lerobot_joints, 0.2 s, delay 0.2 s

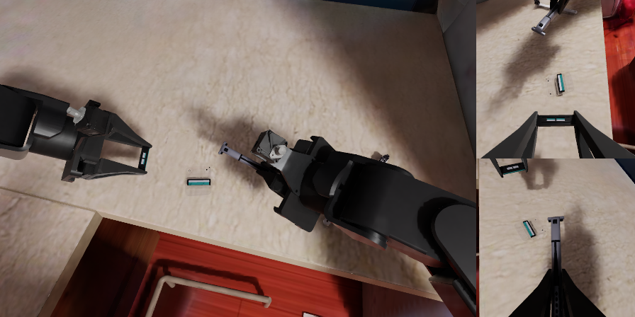R joints -46 18 43 -69 -21 35 32, 589 -24 91, 53 63 -57, 85 -40 34, 11. L joints 66 -25 -60 39 -6 -67 26, 597 163 85, 18 -76 -62, -96 0 -28, 38. Camera 362 -8 456, 56 6 -83, 10 -100 -1
{"right_j1.pos": -45.9, "right_j2.pos": 18.3, "right_j3.pos": 42.7, "right_j4.pos": -69.1, "right_j5.pos": -21.3, "right_j6.pos": 34.7, "right_j7.pos": 31.7, "right_grip.pos": 11, "left_j1.pos": 65.8, "left_j2.pos": -25.3, "left_j3.pos": -60.0, "left_j4.pos": 39.4, "left_j5.pos": -5.8, "left_j6.pos": -66.7, "left_j7.pos": 26.1, "left_grip.pos": 38}

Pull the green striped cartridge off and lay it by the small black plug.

{"right_j1.pos": -37.5, "right_j2.pos": 13.2, "right_j3.pos": 35.4, "right_j4.pos": -75.8, "right_j5.pos": -22.5, "right_j6.pos": 11.8, "right_j7.pos": 47.9, "right_grip.pos": 0, "left_j1.pos": 56.9, "left_j2.pos": -37.6, "left_j3.pos": -48.6, "left_j4.pos": 43.5, "left_j5.pos": 12.6, "left_j6.pos": -68.2, "left_j7.pos": 4.5, "left_grip.pos": 24}
